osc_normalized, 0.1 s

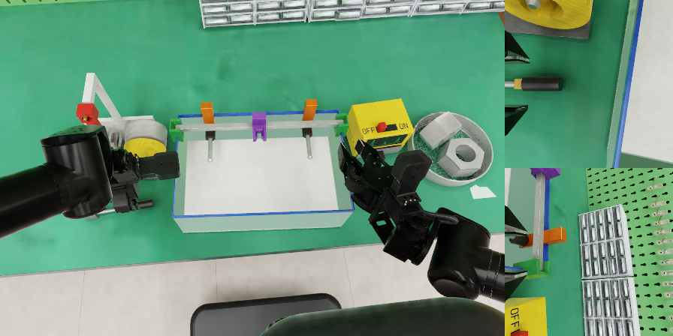R 483 -185 184, 94 18 -28, 15 -98 -14, 35. L 465 304 68, 6 2 -100, -99 -9 -6, 42. Camera 151 58 862, 41 -4 -91, -10 -99 0

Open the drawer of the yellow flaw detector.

[-0.002, -0.051, -0.018, -0.010, 0.005, -0.004, 0.35, 0.000, 0.000, 0.000, 0.000, 0.000, 0.000, 0.17]
